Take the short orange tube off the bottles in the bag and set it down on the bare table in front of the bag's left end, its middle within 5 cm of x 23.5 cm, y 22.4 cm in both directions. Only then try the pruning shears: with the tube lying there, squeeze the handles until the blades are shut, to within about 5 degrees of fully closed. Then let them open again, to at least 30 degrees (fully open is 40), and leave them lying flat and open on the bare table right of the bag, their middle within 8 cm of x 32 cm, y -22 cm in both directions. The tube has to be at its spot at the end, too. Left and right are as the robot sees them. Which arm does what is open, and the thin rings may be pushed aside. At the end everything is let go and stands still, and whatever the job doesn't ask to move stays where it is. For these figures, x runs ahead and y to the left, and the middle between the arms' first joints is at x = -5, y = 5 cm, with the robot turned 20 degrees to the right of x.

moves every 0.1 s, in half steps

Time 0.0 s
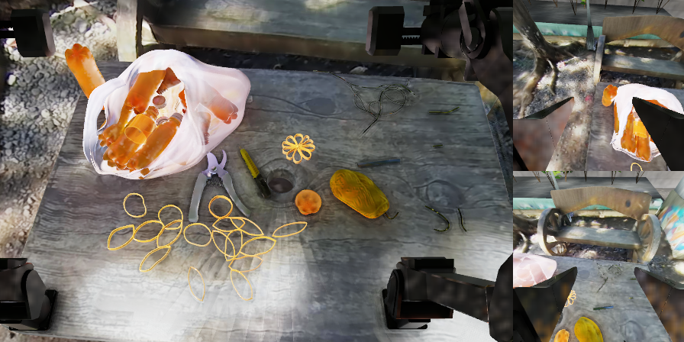C560 R564611374499563577600500501086 L408614376497564577600499504085

L509508494498502500500
L517514491496506501500
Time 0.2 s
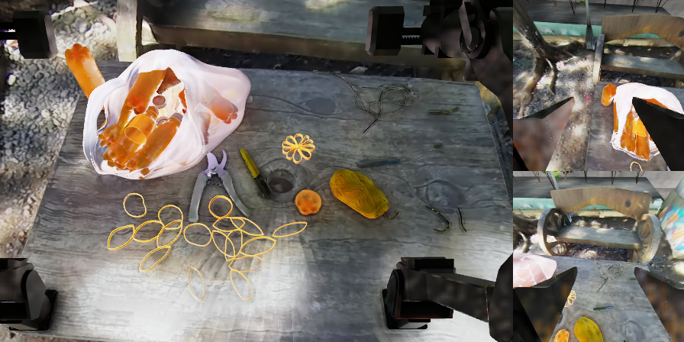C560 R564611374499563577600500501086 L410615376499565576600499502085

L539534477488512502500
L556548468484518503500
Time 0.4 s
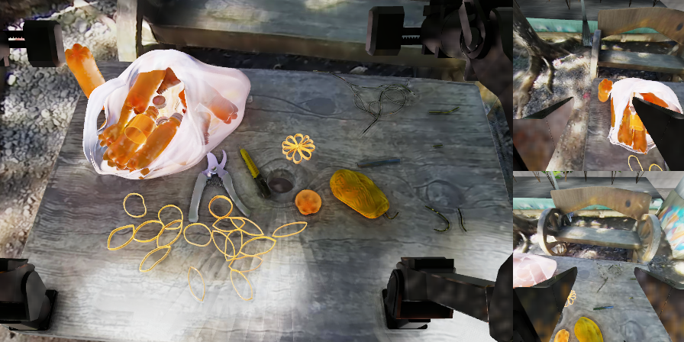C560 R564611374499563577600500501086 L414619373502568573600500497085

L574568457478524504500
L583576452476528504500
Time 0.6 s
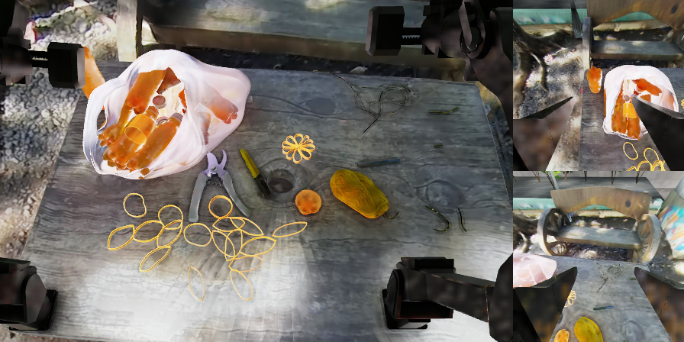C560 R564611374499563577600500501086 L422626368507574567599501488085

L588580447474528504500
L586580447474528504500
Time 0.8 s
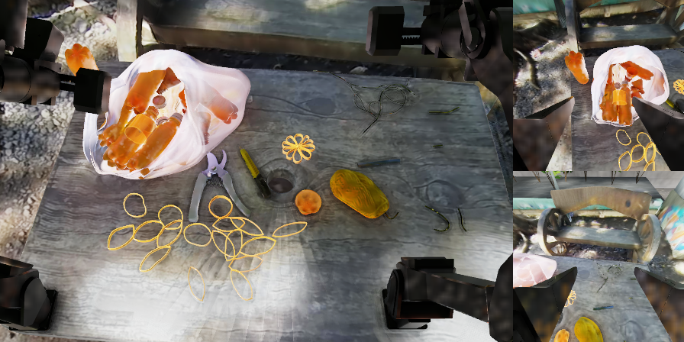C560 R564611374499563577600500501086 L431634363513580559597501478085

L577582461479524506500
L566582473482522503500
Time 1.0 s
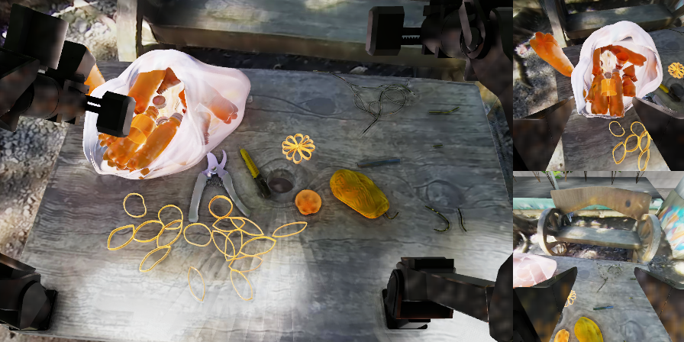C560 R564611374499563577600500501086 L439642359516584552595501469085

L544572495490512502500
L524562510496504501500
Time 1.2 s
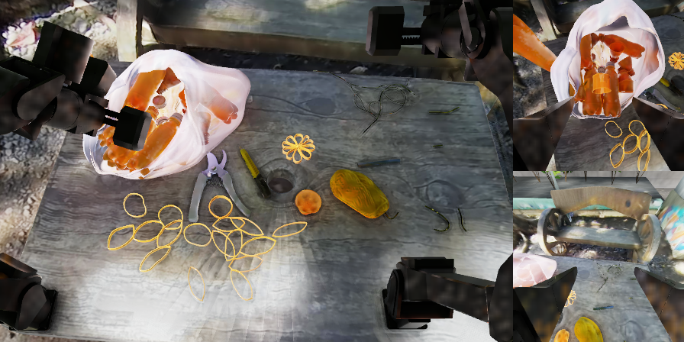C560 R564611374499563577600500501086 L443650358518586548594500466085

L511542514
L506526509
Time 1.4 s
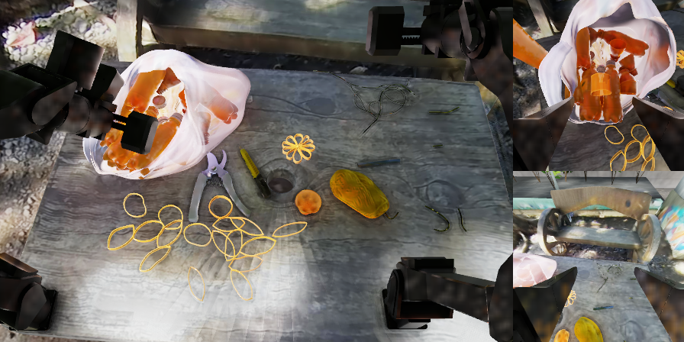C560 R564611374499563577600500501086 L444653360518586548594500466085

L501510506
hold
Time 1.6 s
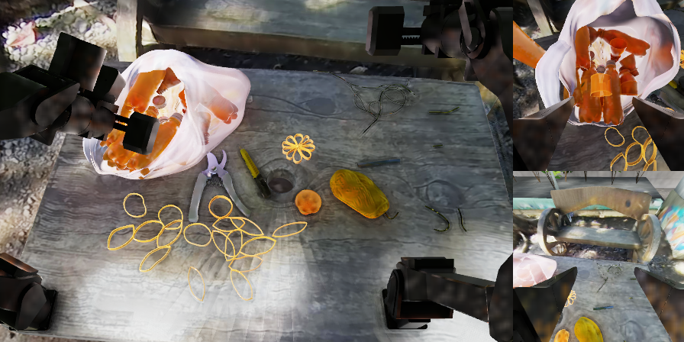C560 R564611374499563577600500501086 L444654360518586548594500466085

hold
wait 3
L503510508500498500482
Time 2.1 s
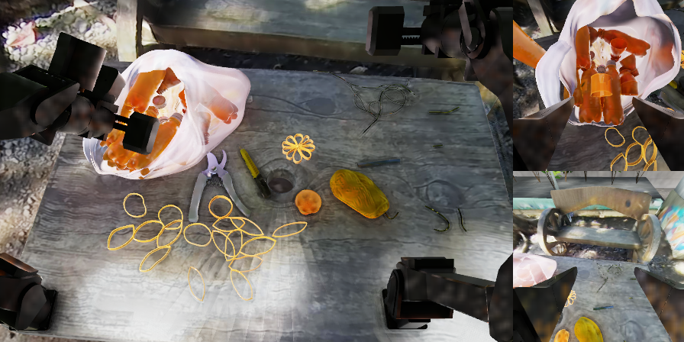C560 R564611374499563577600500501086 L444655360517586548594500466080

L504522513500496500482
L506536521500492500491
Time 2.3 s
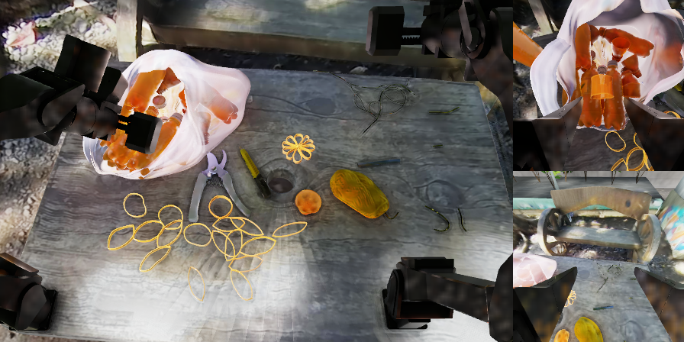C560 R564611374499563577600500501086 L444657362516586548595500468064

L507546527500490500500
L506544525500492500500
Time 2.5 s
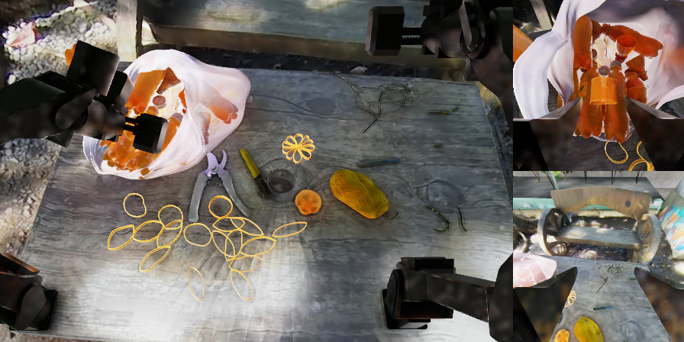C560 R564611374499563577600500501086 L445662365515586549596500471062

L504534522
L503526516
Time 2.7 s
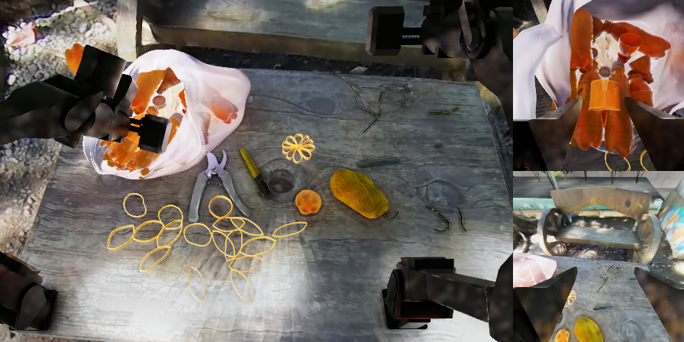C560 R564611374499563577600500501086 L445666366514586549596500472062

L504520513
L503512506
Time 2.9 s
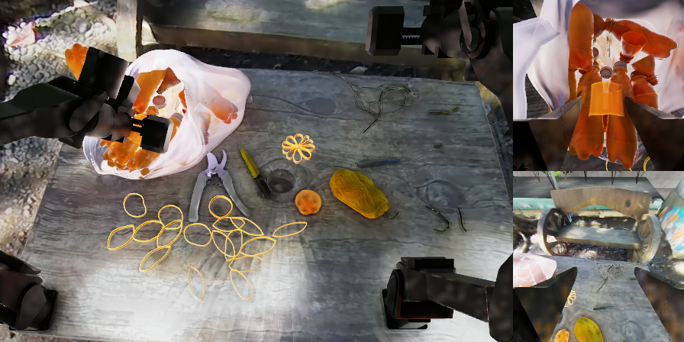C560 R564611374499563577600500501086 L445667368514586549596500472062

hold
hold
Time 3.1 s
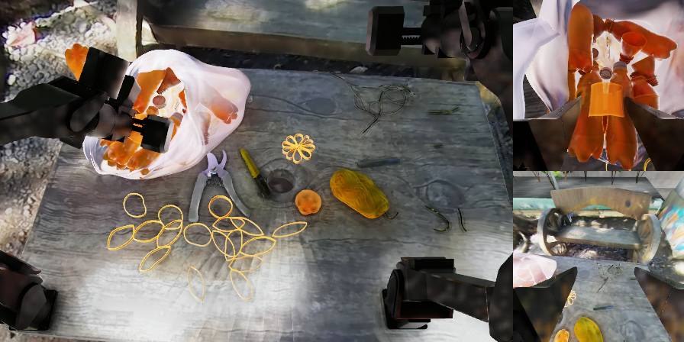C560 R564611374499563577600500501086 L446667368514586550596500472062

hold
L500500500500500500495
L500500500500500500495
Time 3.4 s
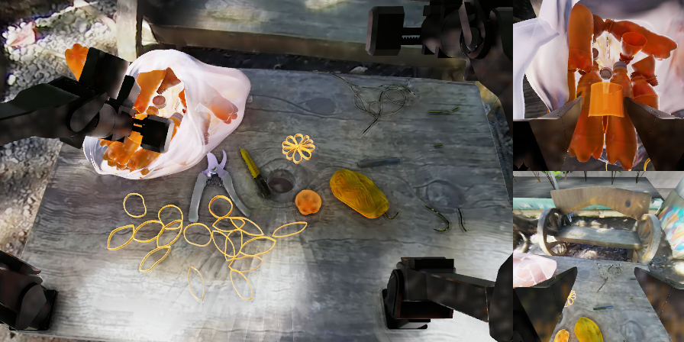C560 R564611374499563577600500501086 L446667368515586550596500472058

L498502498500500500492
L498500500500500500492
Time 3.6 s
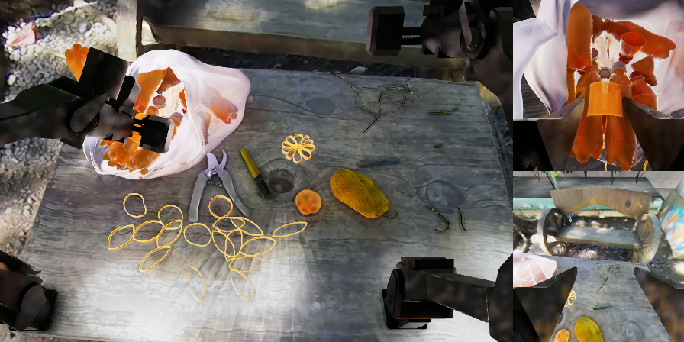C560 R564611374499563577600500501086 L446667368515586550596500472051

L500500500500500500492
L498500498500500500492
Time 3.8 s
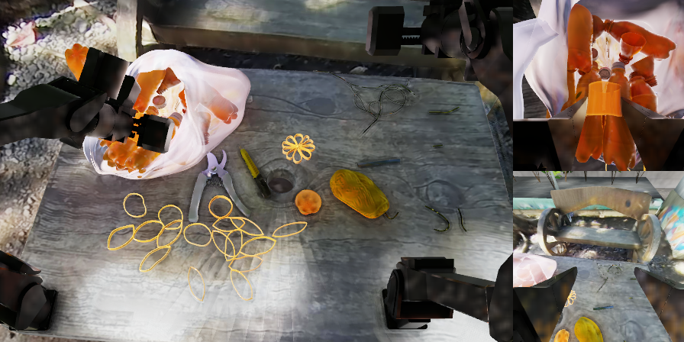C560 R564611374499563577600500501086 L446667368515586550596500472045

L499486496500500500492
L496476488500500500492
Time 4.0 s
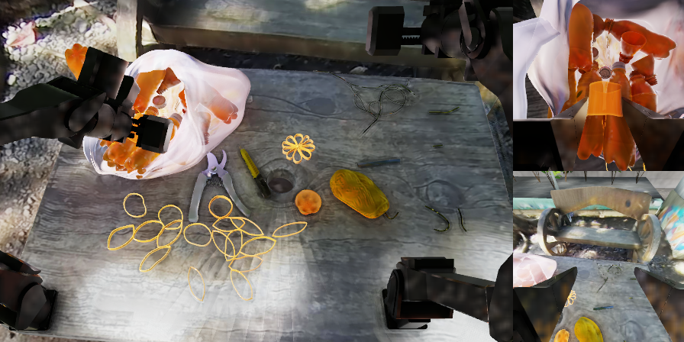C560 R564611374499563577600500501086 L445666367514586549596500472043

L495456481500500500492
L494440479500500500495
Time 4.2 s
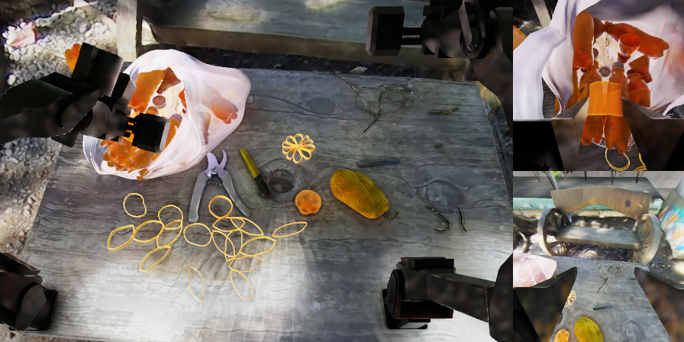C560 R564611374499563577600500501086 L445662365514586549596500472043

L495450483502500500495
L498466488502500500506
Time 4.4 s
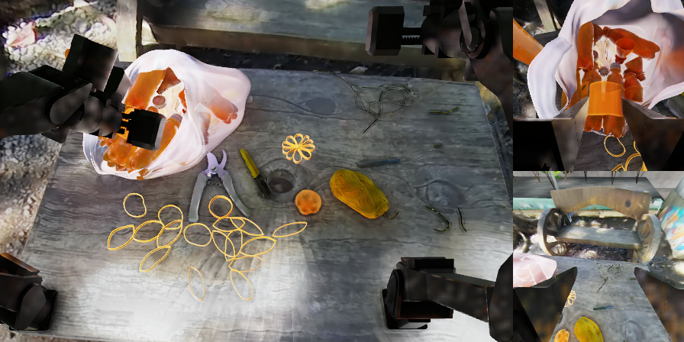C560 R564611374499563577600500501086 L444658363514586549596501472043

L499486496
L500492500
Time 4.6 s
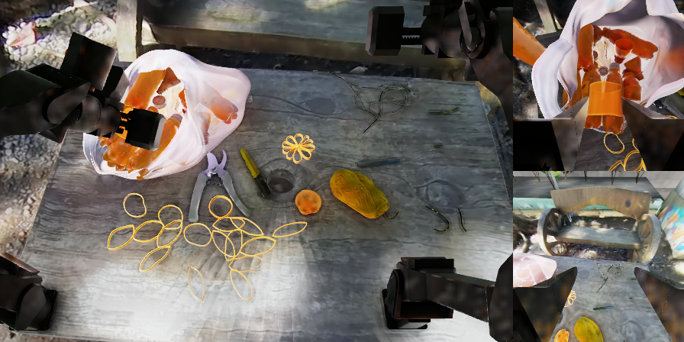C560 R564611374499563577600500501086 L444657362514586549596501472043

L503494504
L502496502
L500496502
L498496502
L500496502
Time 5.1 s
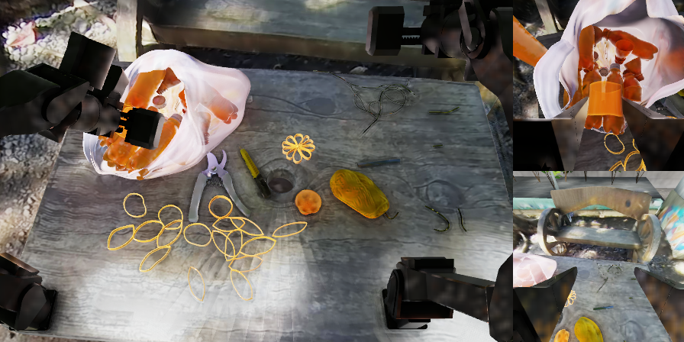C560 R564611374499563577600500501086 L444656363514586549596501472043

hold
hold
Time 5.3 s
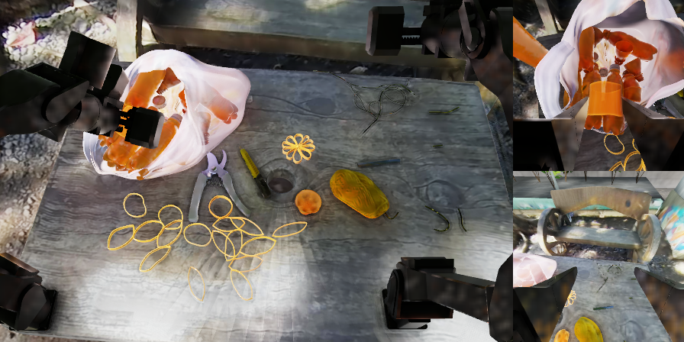C560 R564611374499563577600500501086 L444656363514586549596501472043

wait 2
L490502489502500500500
L485502480
